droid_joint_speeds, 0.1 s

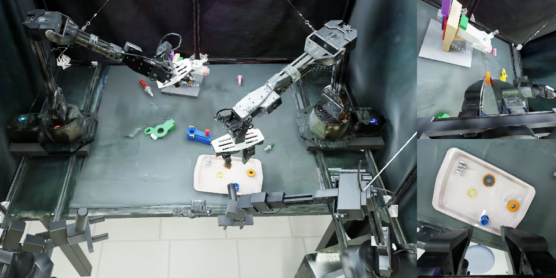R joints 31 12 9 -2 67 105, -209 -121 118, 2 1 -100, 31 -95 -1, 41. L joints 5 5 30 71 31 -148, 142 27 149, 54 -56 -63, -7 -78 62, 9. Camera -883 -16 1017, 65 -2 -76, -2 -100 0

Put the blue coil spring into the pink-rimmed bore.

[0.07, 0.11, 0.02, 0.05, -0.18, 0.19, 0.31, 0.00, 0.00, 0.00, 0.00, 0.00, 0.00, 1.00]
